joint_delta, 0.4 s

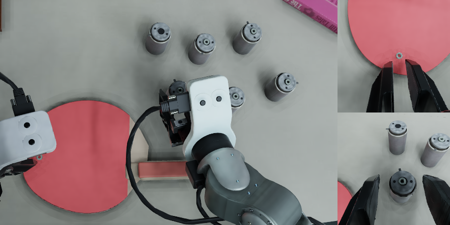R joints -24 -52 21 -22 71 36 -32, 344 -142 59, 84 19 -52, 22 -98 -1, 47. L joints -73 59 -70 -15 -56 48 -25, 266 56 33, 12 -48 -87, -97 -24 0, 13. Camera 147 -3 733, 24 -17 -96, -6 -98 16

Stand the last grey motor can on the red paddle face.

R241579518720714706329501 L500500500500500500500501
